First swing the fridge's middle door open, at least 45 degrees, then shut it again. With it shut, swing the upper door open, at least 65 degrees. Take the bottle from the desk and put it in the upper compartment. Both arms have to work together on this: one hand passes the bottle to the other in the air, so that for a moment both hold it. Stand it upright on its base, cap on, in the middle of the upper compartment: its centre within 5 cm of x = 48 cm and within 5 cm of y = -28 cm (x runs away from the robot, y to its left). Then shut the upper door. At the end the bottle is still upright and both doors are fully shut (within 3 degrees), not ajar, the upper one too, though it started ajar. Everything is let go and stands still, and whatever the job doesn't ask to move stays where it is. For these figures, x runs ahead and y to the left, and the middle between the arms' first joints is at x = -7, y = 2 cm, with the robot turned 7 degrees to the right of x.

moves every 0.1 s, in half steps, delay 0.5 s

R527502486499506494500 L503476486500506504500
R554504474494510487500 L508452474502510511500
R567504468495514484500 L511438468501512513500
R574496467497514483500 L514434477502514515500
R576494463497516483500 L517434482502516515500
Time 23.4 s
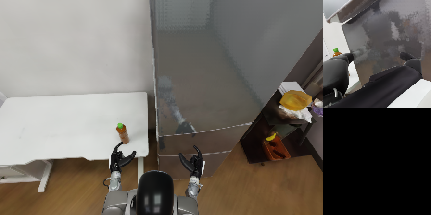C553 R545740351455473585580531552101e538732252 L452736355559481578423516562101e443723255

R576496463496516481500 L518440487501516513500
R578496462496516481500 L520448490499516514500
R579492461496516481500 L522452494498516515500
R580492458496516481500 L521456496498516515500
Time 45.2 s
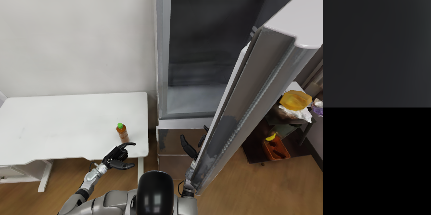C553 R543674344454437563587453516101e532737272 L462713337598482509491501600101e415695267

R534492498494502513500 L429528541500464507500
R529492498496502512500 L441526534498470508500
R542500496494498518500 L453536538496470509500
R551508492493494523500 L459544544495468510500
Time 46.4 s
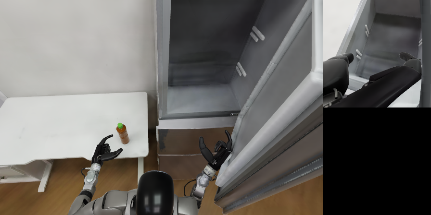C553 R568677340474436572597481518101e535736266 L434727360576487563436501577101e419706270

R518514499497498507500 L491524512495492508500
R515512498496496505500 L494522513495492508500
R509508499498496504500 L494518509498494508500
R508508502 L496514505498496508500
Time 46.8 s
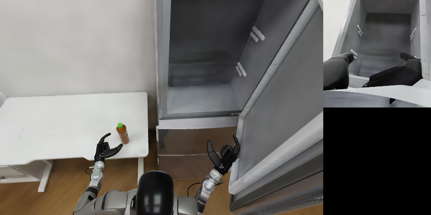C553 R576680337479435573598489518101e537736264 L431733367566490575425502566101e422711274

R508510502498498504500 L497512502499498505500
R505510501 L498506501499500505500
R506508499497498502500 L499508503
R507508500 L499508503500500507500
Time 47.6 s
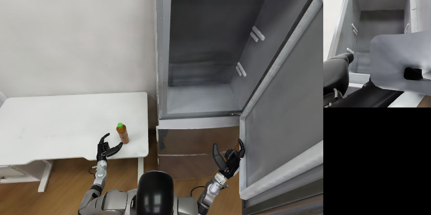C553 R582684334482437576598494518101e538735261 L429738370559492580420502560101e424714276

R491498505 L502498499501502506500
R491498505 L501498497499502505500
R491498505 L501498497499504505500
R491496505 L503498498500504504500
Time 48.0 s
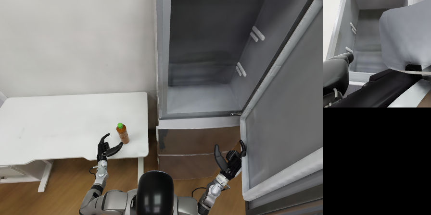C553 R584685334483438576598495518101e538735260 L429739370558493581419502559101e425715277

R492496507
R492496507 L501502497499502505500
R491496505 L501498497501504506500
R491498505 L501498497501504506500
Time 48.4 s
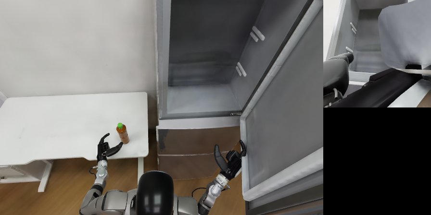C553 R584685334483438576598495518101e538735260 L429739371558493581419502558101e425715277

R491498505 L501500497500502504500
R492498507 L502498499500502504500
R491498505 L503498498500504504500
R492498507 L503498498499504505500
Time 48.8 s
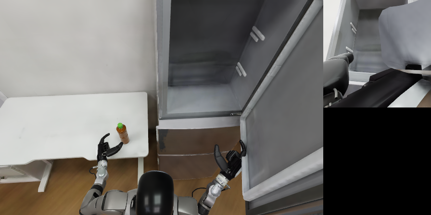C553 R584685334483438576598495518101e538735260 L429739370558493581419502558101e425715277

R491496505 L503498498500504504500
R491496505 L503498498500504504500
R491496505
R491498505 L499500498500502504500
R491498505 L499500498501502506500
R493498504 L499498498501502506500
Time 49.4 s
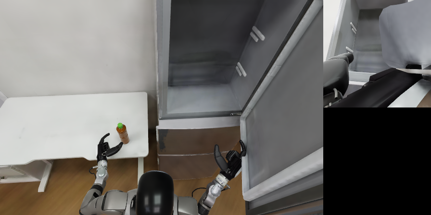C553 R584685334483438576598495518101e538735260 L429739371559493581419502559101e425715277

R495498503 L501496497501502506500
R495498503 L503496498500504504500
R495496503 L503496498500504504500
R495496503 L501500497499504505500
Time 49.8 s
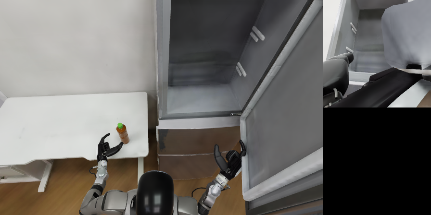C553 R584685334483438576598495518101e538735260 L429739370558493581419502558101e425715277

R495498503 L501500497500502507500
R475502513495488496500 L518498522499502505500
R455510522489476493500 L537496545499504505500
R455510522489476493500 L539500544499504505500
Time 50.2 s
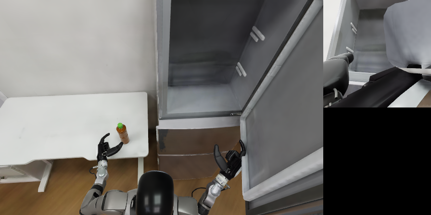C553 R584685334483438576598495518101e539734260 L429739371558493581419502558101e425715278

R449514524486472492500 L535506542497504507500
R443516525485468490500 L532506546498502508500
R432520527482464490500 L534504545498502508500
R432522523483464492500 L528506535498502508500
R431522518483464492500 L516506518497502507461
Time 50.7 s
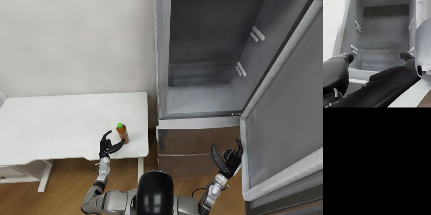C553 R579686336474442577596493527101e540734258 L434737377559491581419502559101e427716282

R434522514485464490500 L512504512497504507461
R436524513485464490500 L505502504500504507460
R437526512484466493500 L505500501500504507463
R441528510482468494500 L504500500500504507466
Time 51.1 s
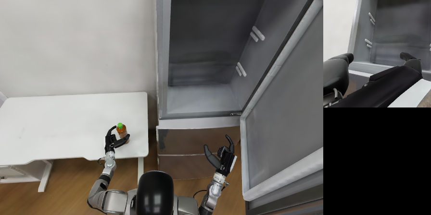C553 R568689340456451576589491546101e544732255 L439737385558492581419502559101e430717288

R440528509482468494500 L504500500500504507467
R438526505486468492500 L504500500500504507467
R439526504486470492500 L504498500500504507490
R442526500487472494500 L506476494500506507490
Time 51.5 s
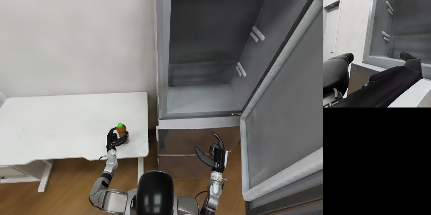C553 R557692343437462568576490564101e548729253 L439737386558493581419502559059e431717290

R443528499487474494500 L508456490500508507490
R446524495490476495500 L512430481502512503490
R449522496491478494500 L518404480508514502490
R461518498492486495500 L519396486514514501490
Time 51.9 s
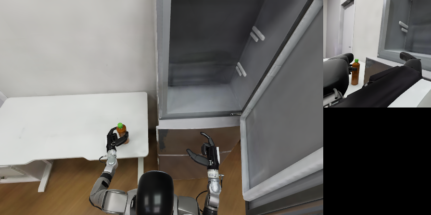C553 R546696344424471557562492578101e551727253 L440737386558493581419502559059e430716289

R464518498493486497500 L529390482519518500490
R461516498495486496500 L535392472518522499490
R464516498494486494500 L534402468516524500490
R467514499494488494500 L545404466516526500490
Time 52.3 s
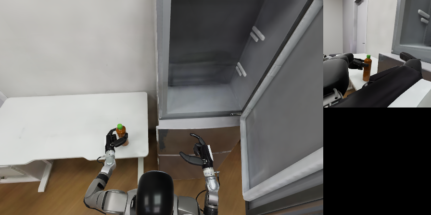C553 R536700343415477547549496587101e553726254 L440736382562501579421505562058e425712286

R466512497495488496500 L552404462518528499490
R464512498495488496500 L555402455519530500490
R476510498496492498500 L542416472519522500490
R476510498495492496500 L544414473521524499490
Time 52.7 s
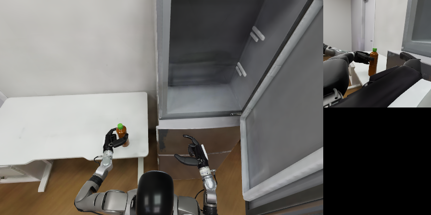C553 R529703343410480540541498591101e554726254 L444726376569501572428506569058e419706281

R473510498495490496500 L549412468520526498490
R466514497495488496500 L555410455520530498490
R477510500498494497500 L543420471520522498490e494478487
R472512496498492497500 L547420474521522496490
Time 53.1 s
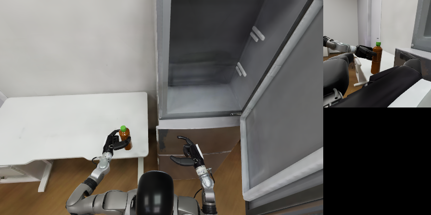C553 R522706342407483533534500594101e555725256 L451720368579501561439507579058e415698276

R466512495497492495500 L552422471520524498490
R467512496497492495500 L550432467517524501490
R465512496495492496500 L557432463515526498490
R464514494495492496500 L562428463517526497490
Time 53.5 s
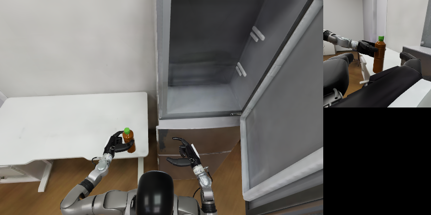C553 R517708341405486527528502596101e556725257 L458714361587499550450508586058e414693274

R471512494497494495500e510494505 L551434472517520497490
R486506499e512492504 L557436470517522497490
L560438468515522498490
R502494503 L549448473513518499490
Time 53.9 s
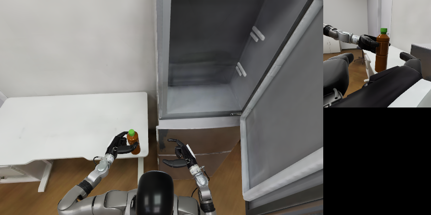C553 R511710340403488523522503597101e557725258 L466709355592498540460507591058e413689272

R502494503 L550450474512518497490
R504494502 L546452479514516496490
R504494502 L548456478512516497490
R504494502 L535466484510512497490
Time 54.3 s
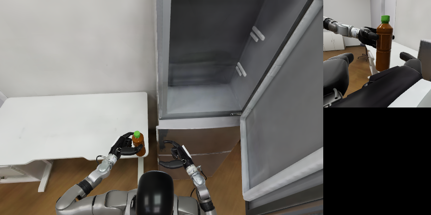C553 R508712339402492520520505598101e558725258 L475703350596497529471506596058e413686273

R504496502 L528472488508510498490
R504496502 L524474493511508498490
R504496502 L525472492511508498490
R504496502 L523474491510506497490
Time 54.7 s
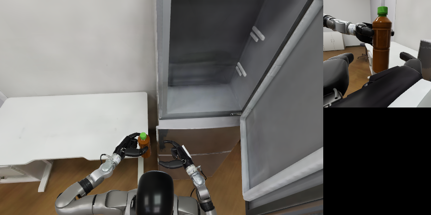C553 R507712339402492520520504598101e558725258 L483699346598496520481504598058e413684275

R504496502 L519474493510506497490
R504496502e510492501 L517474494510504497490
R504496502e510492501 L516472495510504497490
L517472494510506497490
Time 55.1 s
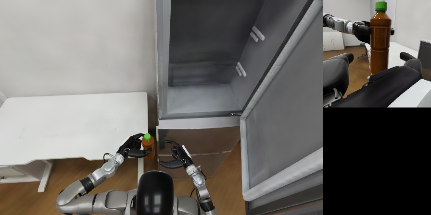C553 R507712339402492520520504598101e558724258 L487698344599496515485504599058e413685277

L512474497509504495490
L507476500510502494490
L501476502510500494490
L501474502512502497490
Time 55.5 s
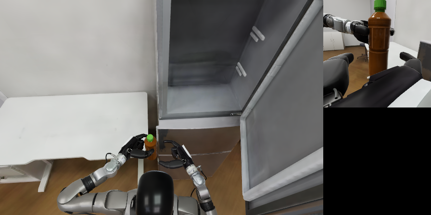C553 R508711339402492520520503598101e558724258 L490697342599497513487505599058e413685278

L501472502512502497490
L502472503512502497490
L500470504511500495490
L500470504511500495490
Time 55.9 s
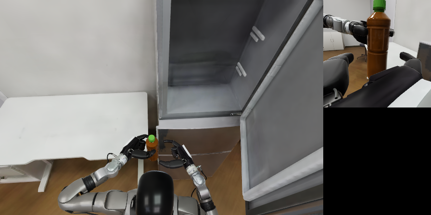C553 R508711339402492520520503598101e559723258 L491698342599496512489506599058e413686279

L499472503511500495490
L501472502512502497490
L501472502512502497490
L501470502514502496490
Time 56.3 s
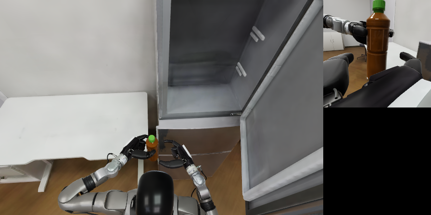C553 R508711339402492520520504598101e559723258 L492698342599497511489506599058e413686279

L502470503514500496490
L500470504514500496490
L501472502511502495490
L501472502511502495490
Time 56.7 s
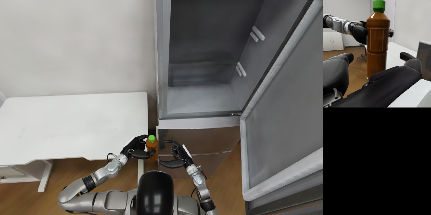C553 R508711339402492520520504598101e559723258 L491698342599497512489506599058e413686279

L501472502511502495490
L500472504511500495490
L500472504511500495490
R470496504 L500472504511500495490
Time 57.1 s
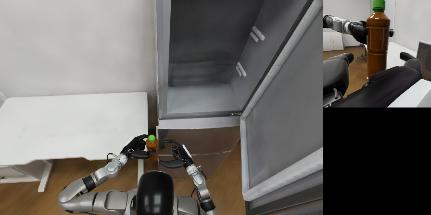C553 R508711339402492520520504598101e559723258 L491698342599497512489506599058e413686279

R441492510 L499472503511500495490
R439494507 L499472503511500495490
R445500505499498498495 L499474503511500495490
R448502506499500498495 L501474502511502495490
R449500508499500498484 L501476502510502497490
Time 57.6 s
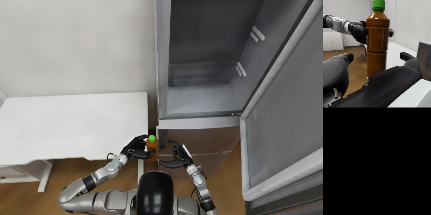C553 R507711340403491521521504598101e559724260 L492698342599497511489506599058e413686279

R455502506498500497485e494508536 L499476503510500497490
R473504502500500496460e502500522 L500476504510500497490
R486504499501498497460 L500476504510500497490
R493500497500498500460 L499478503510500497490
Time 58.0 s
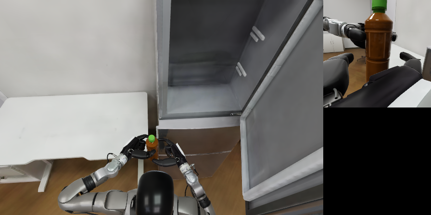C553 R497709341403489520520504598100e557727265 L491697342599496511489505599058e413686279

R495500496499498498465 L499478503510500497490
R495500496499498498465 L499478503510500497490
R496500498501498497465 L499478503510500497490
R496500498 L499476503510500497490
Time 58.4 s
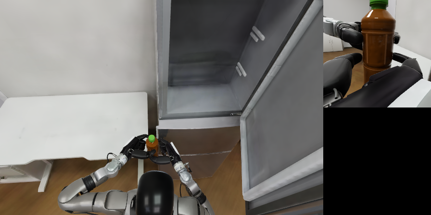C553 R492709342403491521521504598059e556728270 L492697342599496511489505599058e413686279

R496500498 L500476504510500497490
R496498498 L499480503510500497540
R496498498 L499484503510500497540
R496496498 L499486503510500497537
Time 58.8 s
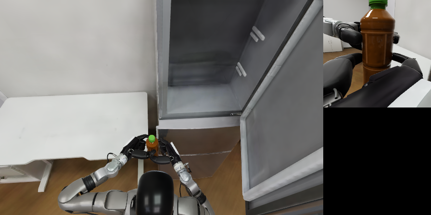C553 R492709342403491522521504598059e556728270 L492697342599496511489505599058e413686279

R496474498508498505490 L498510504502500503516
R501458497511498507490 L492518502500500504509
R506452499513498506490 L488518503500498504505
R519432507513496506490 L458520497
